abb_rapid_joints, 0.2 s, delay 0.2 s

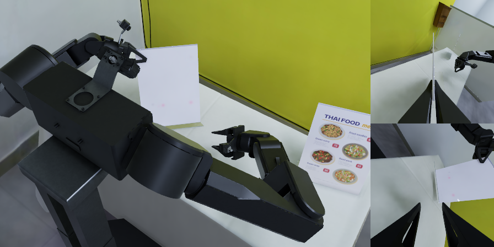R joints -39 41 66 -85 35 24 -51, 376 -93 133, -12 91 -39, 50 40 77, 43. L joints 7 -45 -5 106 78 -20 -49, 411 231 287, 55 -75 -37, -66 -66 37, 4. Camera -344 -506 1153, 53 39 -75, 60 -80 0
T_ROB_R: MoveAbsJ [-39.1,41.1,65.7,-84.8,34.7,24.5,-50.8], vmax, fine, tool0;
T_ROB_R: g_MoveTo 43.2;
T_ROB_L: MoveAbsJ [6.7,-45.2,-5.0,106.2,77.5,-20.3,-48.7], vmax, fine, tool0;
T_ROB_L: g_MoveTo 4.3;

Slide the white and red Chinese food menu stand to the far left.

T_ROB_R: MoveAbsJ [-39.2,44.2,64.9,-86.7,34.0,24.1,-51.7], vmax, fine, tool0;
T_ROB_R: g_MoveTo 43.5;
T_ROB_L: MoveAbsJ [3.9,-45.9,-1.6,116.1,64.9,-2.6,-49.2], vmax, fine, tool0;
T_ROB_L: g_MoveTo 0.0;
